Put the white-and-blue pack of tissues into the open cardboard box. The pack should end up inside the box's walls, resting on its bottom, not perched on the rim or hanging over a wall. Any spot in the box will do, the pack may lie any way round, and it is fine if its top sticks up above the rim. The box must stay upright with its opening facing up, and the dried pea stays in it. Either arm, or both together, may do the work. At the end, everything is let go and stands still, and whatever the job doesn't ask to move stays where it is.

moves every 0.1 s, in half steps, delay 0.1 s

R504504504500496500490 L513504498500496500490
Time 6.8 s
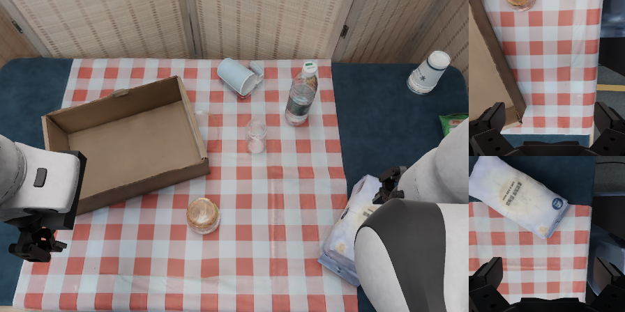C566 R559638281500600498499498400085e556550164 L434633285498600503498503400085e432551164

R507508510499494501490 L525508497501494499490
R517520522500486503484 L561522492501486496483
R528532538499478504491 L593534487501478496491
R539548551497468506484 L628550482503470494483
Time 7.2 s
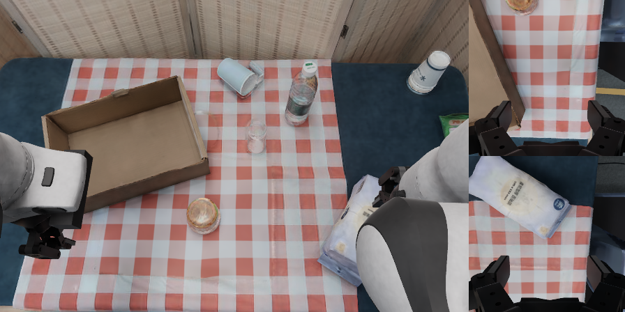C566 R559639282499600499502499400069e557550165 L438634284500600503501503400070e432551164

R547558561494462506490 L649560477503464494491
R550564570492460506483 L658566474504460493483
R548566574492458506491 L658568474504458493491
R548566577492456506492 L656568475504456493493
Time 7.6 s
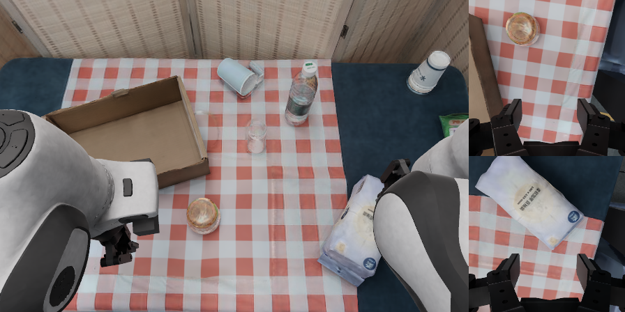C566 R566645288496600498518499402050e559546176 L460641281503600504518504402050e434551164

R548566577493456504500 L655568477504456493500
R548566577493456504500 L657568478503456491500
R548566577494456506500 L658568480503458491500
R547566578493456507500 L659568481501458490500
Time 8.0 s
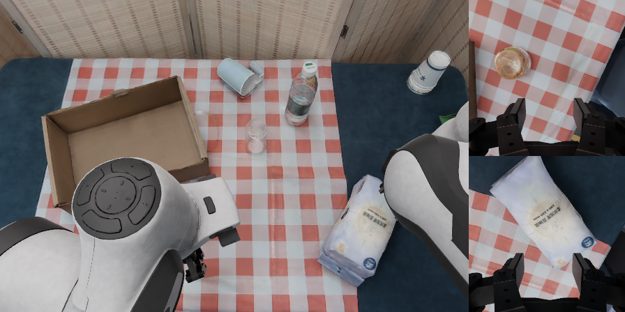C566 R573654298493600495538497408047e561543192 L484649277505600508538506408047e436549168

R544568578493456507500 L664566482501458490500
R544568578495458509500 L669564482500456489500
R543570580495458509500 L672564482498456487500
R546570580495458509500 L672564485498456487500
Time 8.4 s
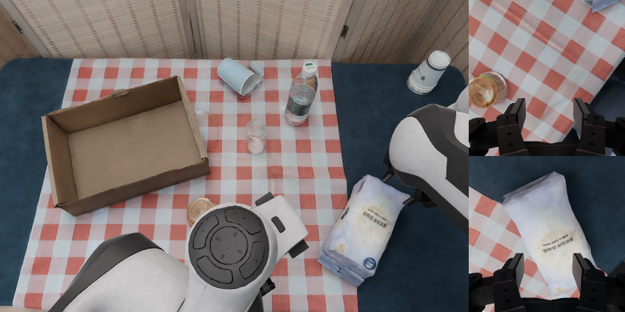C566 R580662306492599491557497418047e562543209 L508658273507599513556507418047e442546178

R546570580495458509500 L671566489497458489500
R547570581495458509500 L660564492497460489500
R535554561496470507500 L629546496495470487500
R537554560496470507500 L613538495491474486500
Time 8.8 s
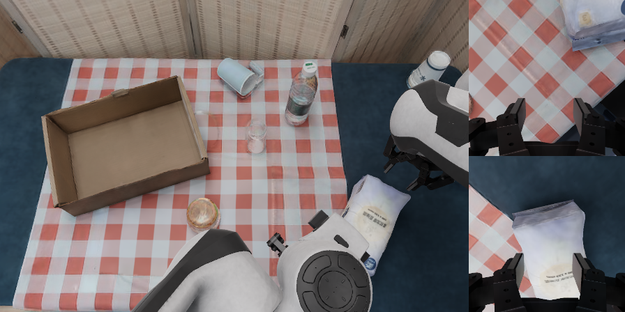C566 R586670316491599487572498431047e563547225 L530667270506598518571509430047e450545195

R525538540496478507500 L599530498493476485500
R528538540496476507500 L609534493493474485500
R529540542495474509500 L621542486491472483500
R526536536495478509500 L606542482490474487500
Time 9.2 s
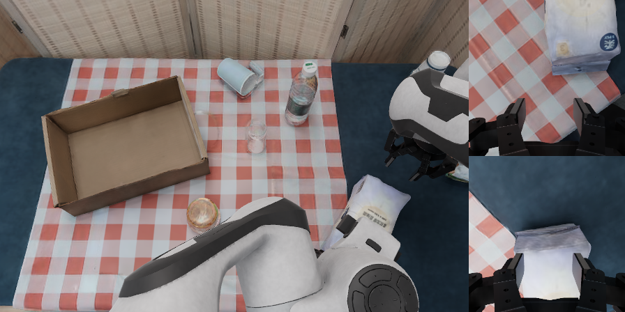C566 R590675322491599486580499440047e563551234 L544671270509597521579506439047e450546217

R520534531493482507500 L582542484489480495500
R510526521494488506500 L549530495493486499500
R502516513494492506500 L526518502496492502500
R496510507497496506500 L510510507499494501500
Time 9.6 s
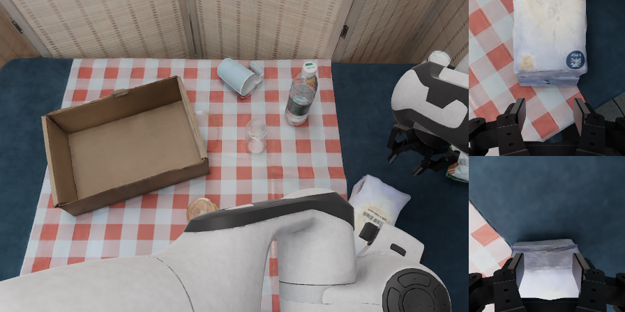C566 R594679326491598484584499446047e564554240 L556675267512598517584499446047e453552231

R496506504497496506500 L503506508
R496506502497498506500 L500506506
R497506500497498506500 L500506503
R499506501 L501506501
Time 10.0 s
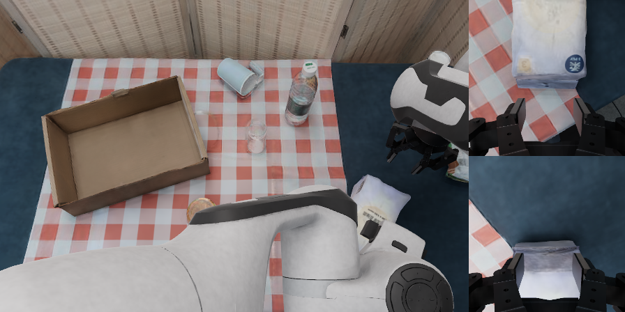C566 R593679327490598483585499447047e564555241 L557676268512598517585499447047e454553233

R499506501 L501504501
R499504501
hold
hold
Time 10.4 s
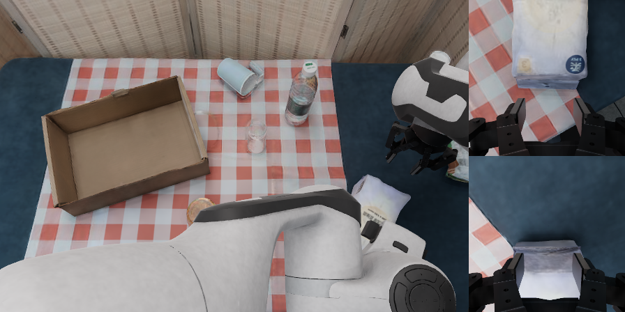C566 R593680327489598482585500447047e564555242 L557676268511598517585500448047e454553234

hold
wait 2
R503506497 L500508497
R501514496 L500516497
R504538493 L501538496
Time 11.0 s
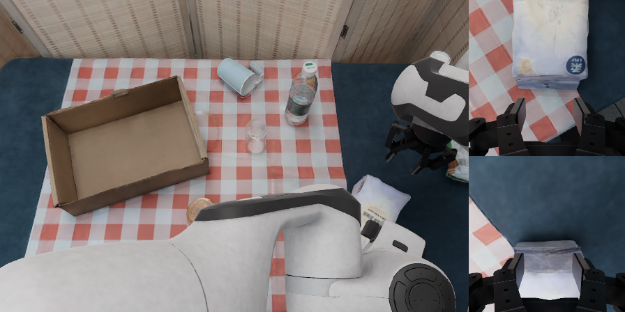C566 R593680327489598482585500447047e564556243 L557677268511598518585500448047e454553234

R505560489 L503558494500502500500
R505582489 L507578496
R503598489 L511592497
R498600487 L517592502496502496500
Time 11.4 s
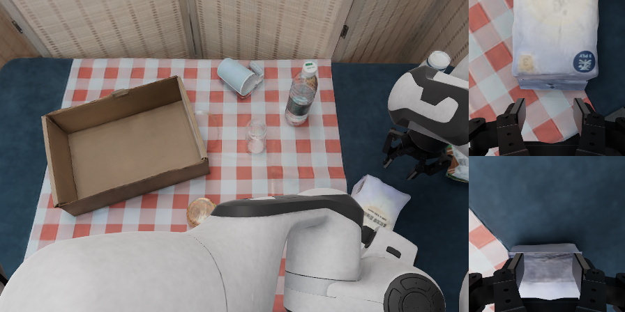C566 R594687326488597481585500447047e565558246 L556684268509598520585503447047e457556238

R495594485 L521588507494502494500
R493568485 L526562511494500494500
R491542483 L527538515497500494500
R494520489506502497500 L524516512498500493500
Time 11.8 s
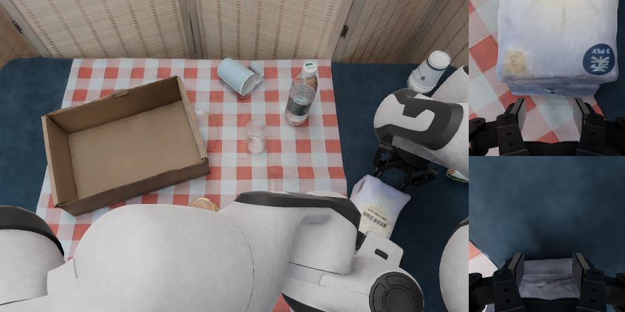C566 R593700323488597480585500447047e566562251 L556697269508598518585503447047e463563244

R497506492506502497500 L521502507498500493500
R500500494506502497500 L516496501498500493500
R501500496506502497500 L513494498
R501500496506502497500 L510496498
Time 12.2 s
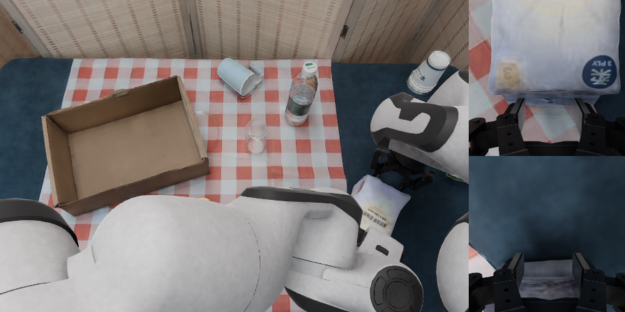C566 R592702323488597480585500447047e565563252 L558699271508598518585502447047e464565247

R501500496506502497500 L508496497
R498500493 L506498497
R498496493
R497494494
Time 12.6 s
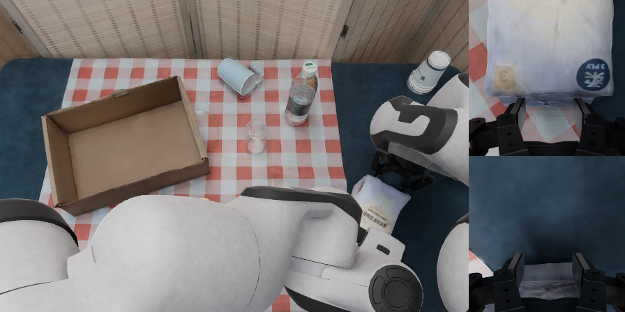C566 R593702323489598481585500447047e565563252 L559698271511598518585500447047e464565247

R496494499
R497496500
L497500497
hold
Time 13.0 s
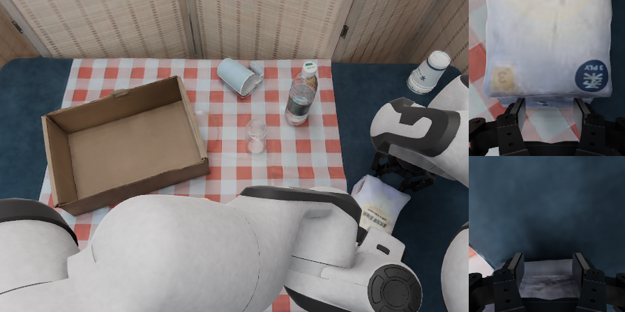C566 R592701322489598482585500447047e565562251 L560698271511598518585500447047e464565247

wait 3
R493502490 L504498510
R487502482 L510498521
R482502472 L516498529
R479500467 L523498536
R481488468 L522490532
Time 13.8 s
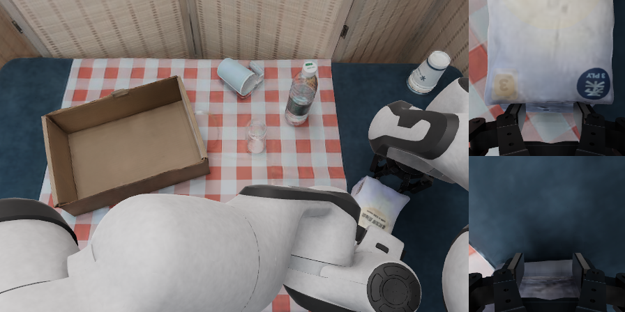C566 R592702321489598483584500447047e565561250 L559698271511598518585500447047e464565247

R481480471 L522482529
R482458472 L519458529
R482438472 L519434529
R484416471493498502500 L518406531
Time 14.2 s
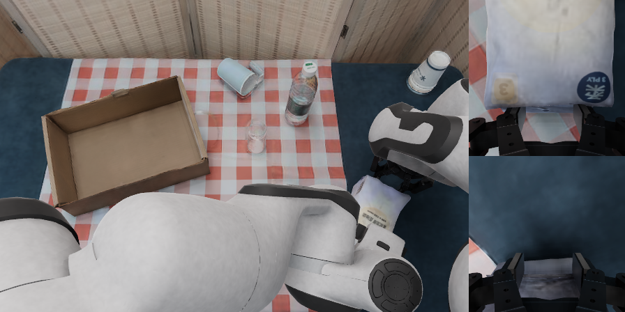C566 R591699321489598486584501446047e565559247 L560698271511598516586499448047e464565247

R485400466490498502500 L513384529504504501500
R479380467490500502500 L502360532506506503500
R474366464489502500500 L494344533507506501500
R453362469487504502500 L467336540507510501500
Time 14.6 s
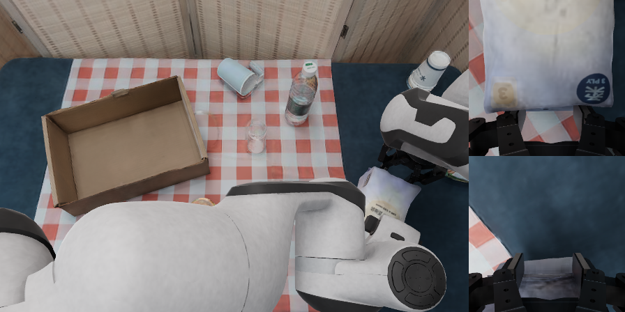C566 R591686322490599488585502447047e564554240 L562685272511598515586498449047e460560242

R433362475486506503500 L443336548508512500500
R408382481486510503500 L409354560510516501500
R389402485484512502500 L386374570510520501500
R371432487483514500500 L369402576513522501500
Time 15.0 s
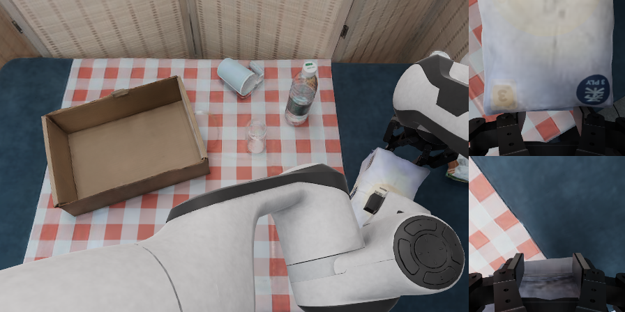C566 R585666325489599490583504444047e563549229 L555666275512599512584496446047e452550228

R363452487482516502500 L359422581516524501500
R358474486482516502500 L359442581517524500500
R357486485480518503500 L362452581517524500500
R355492486482518505500 L365458581514524497500
